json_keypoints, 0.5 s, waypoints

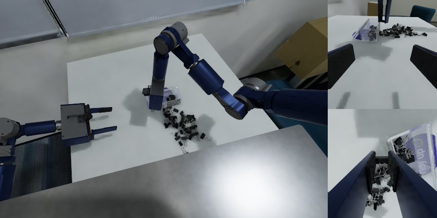R 483 -68 88, 4 11 -99, 95 -31 0, 17. L 464 124 85, 11 -93 -35, -99 -12 0, 86. Base. Head -14 58. Camera 117 -14 655, 51 -13 -85, -25 -97 0
{"right": {"points": [478.0, -80.7, 207.3, 464.9, -61.9, 88.0, 500.5, -73.6, 88.1]}, "left": {"points": [450.0, 235.4, 127.7, 411.2, 117.5, 85.3, 516.4, 130.3, 85.7]}, "base": [0.0, 0.0, 0.000], "head": [-0.245, 1.012]}

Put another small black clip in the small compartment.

{"right": {"points": [507.2, -93.2, 204.6, 499.4, -64.5, 87.8, 523.3, -67.8, 87.8]}, "left": {"points": [450.1, 235.6, 127.6, 411.4, 117.7, 85.1, 516.6, 130.7, 85.4]}, "base": [0.0, 0.1, 0.000], "head": [-0.244, 1.010]}
